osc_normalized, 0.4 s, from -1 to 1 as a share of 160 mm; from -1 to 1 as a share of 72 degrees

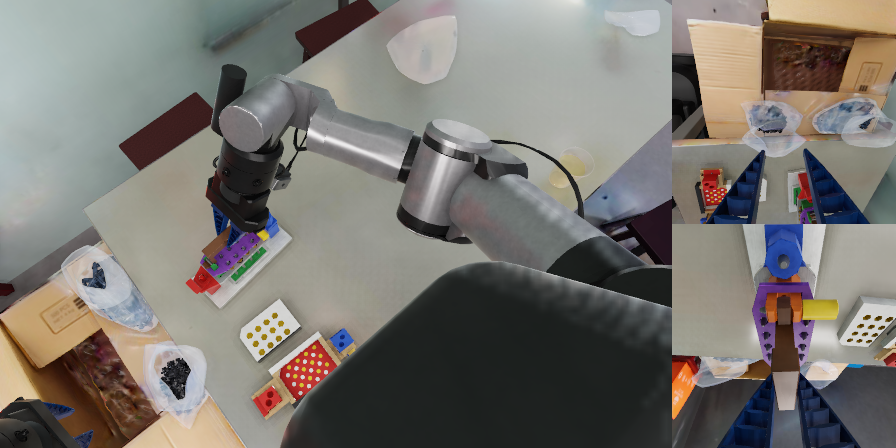R 467 -16 144, -4 49 -87, -99 -12 -2, 18. L 351 310 191, 15 -4 -99, 98 11 15, 37. Camera 142 -1 886, 28 -23 -93, -64 -76 0

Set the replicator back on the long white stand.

[-0.006, -0.003, -0.013, -0.006, 0.001, 0.000, 0.39, 0.000, 0.000, 0.000, 0.000, 0.000, 0.000, 0.27]
